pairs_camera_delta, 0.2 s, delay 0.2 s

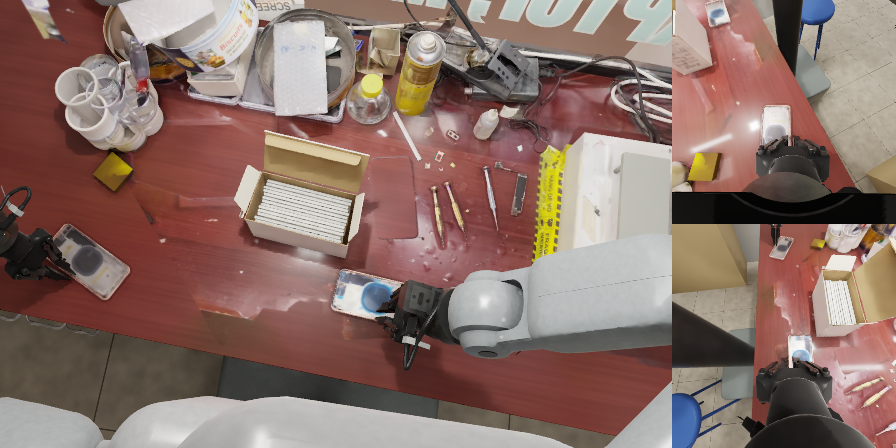R 72 152 988, -37 16 92, 23 -94 26, 13. L -490 93 1085, 28 42 86, -58 79 -20, 13. Camera 1087, 0 -26 -97

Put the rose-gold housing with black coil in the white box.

R: grip=+1 | L: position x=+0 y=+0 z=+2 rotation rx=+0.0 ry=+0.3 rz=+0.1 grip=+1
